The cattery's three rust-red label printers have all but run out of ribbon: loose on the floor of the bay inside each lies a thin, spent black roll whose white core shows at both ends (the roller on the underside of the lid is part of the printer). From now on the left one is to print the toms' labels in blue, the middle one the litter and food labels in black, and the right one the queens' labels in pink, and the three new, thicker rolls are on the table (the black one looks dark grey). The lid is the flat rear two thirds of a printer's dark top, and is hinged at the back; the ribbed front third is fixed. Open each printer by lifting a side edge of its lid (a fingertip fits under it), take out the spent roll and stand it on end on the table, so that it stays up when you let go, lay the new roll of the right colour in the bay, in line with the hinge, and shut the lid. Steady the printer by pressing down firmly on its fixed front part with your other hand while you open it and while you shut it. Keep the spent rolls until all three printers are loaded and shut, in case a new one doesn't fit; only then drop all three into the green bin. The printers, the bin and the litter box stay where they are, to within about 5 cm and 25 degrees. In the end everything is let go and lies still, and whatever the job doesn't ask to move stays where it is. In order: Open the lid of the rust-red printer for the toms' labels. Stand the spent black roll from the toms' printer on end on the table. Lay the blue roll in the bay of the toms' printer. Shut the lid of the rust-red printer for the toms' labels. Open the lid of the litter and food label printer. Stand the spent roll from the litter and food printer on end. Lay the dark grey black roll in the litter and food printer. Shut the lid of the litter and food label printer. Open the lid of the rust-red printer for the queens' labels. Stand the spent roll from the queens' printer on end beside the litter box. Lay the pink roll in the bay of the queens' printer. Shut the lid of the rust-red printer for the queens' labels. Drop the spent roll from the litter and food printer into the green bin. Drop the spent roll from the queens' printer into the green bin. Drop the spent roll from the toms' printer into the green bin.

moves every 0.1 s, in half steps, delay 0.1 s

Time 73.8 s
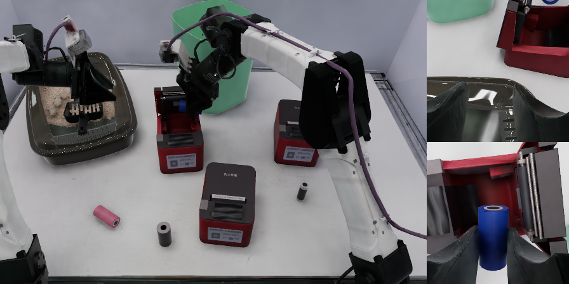C546 R485645414432574504505499600027 L443637424591526532533500406042

hold
R489512500500498497490
R476526497500494497490
R462552494498488493490
R451576488497484489490
R463562490498486490490
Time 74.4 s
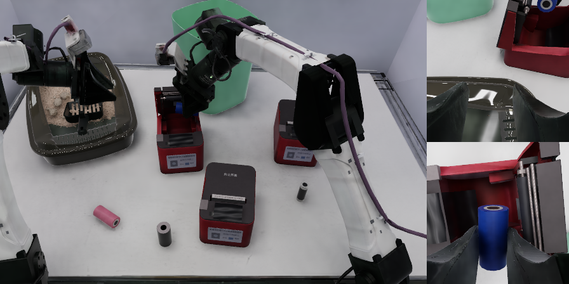C546 R481648414433574502502499600027 L443637424591526532533500406042

R480560492500490489490
R497554497501492487490
R500552506505492486490
R505560510507494484490
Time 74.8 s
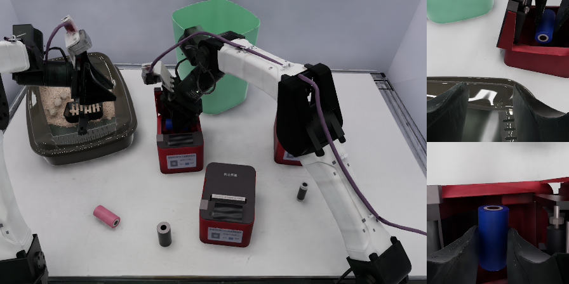C546 R476658412436576496495501600027 L443637424591526532533500406042

R510560507504496484490
R512550505504498487490
R509538503505498488490
R506532503504498490490
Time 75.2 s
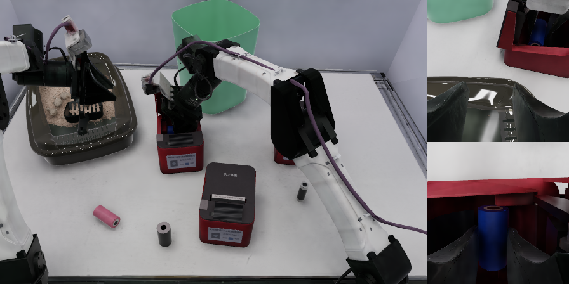C546 R476665413439579495493501600027 L443637424591526532533500406042

R504534501504498490490
R504540501504500490490
R504532504503500491490
R504522504504500493490
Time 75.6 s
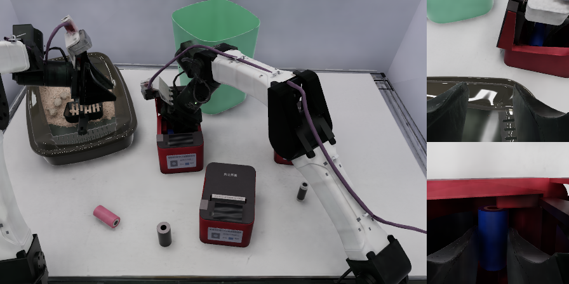C546 R477667413441580494492501600027 L443637424591526532533500406042

R504518504503500494514
R503514506504500496508
R503510506504500496507
R503510506504500496500
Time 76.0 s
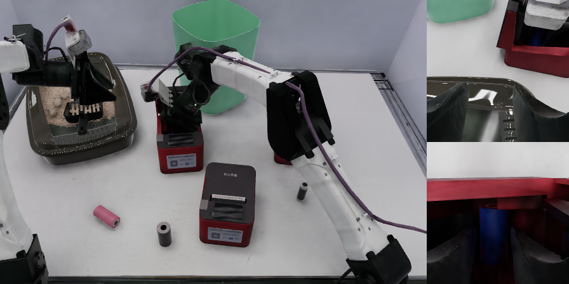C546 R477669413442581494492502600036 L443637424591526532533500406042

R503508506504500496500
R502508504
R500504503
R499484501501502501500
